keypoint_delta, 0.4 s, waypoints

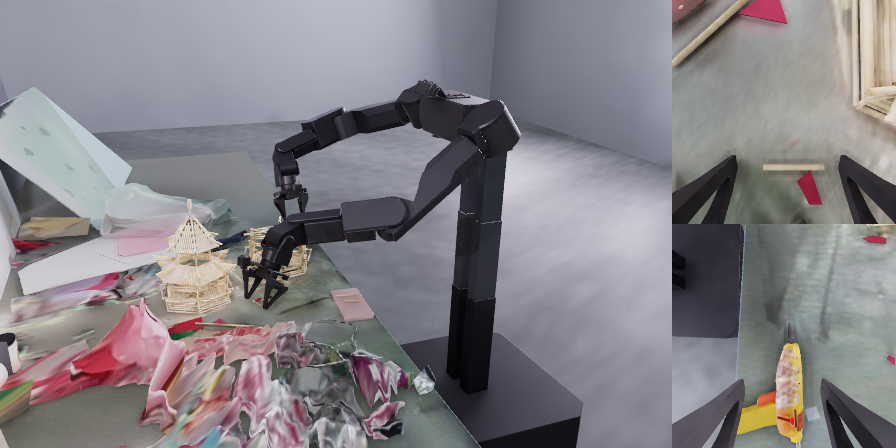R -142 729 2067, 15 92 -36, -93 1 -38, 59. L -208 778 1548, -36 87 -33, -68 0 73, 79. Camera 791, 0 34 94, 100 0 0

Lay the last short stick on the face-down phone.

R501500501504501501495500497 L499501500498500506504500498
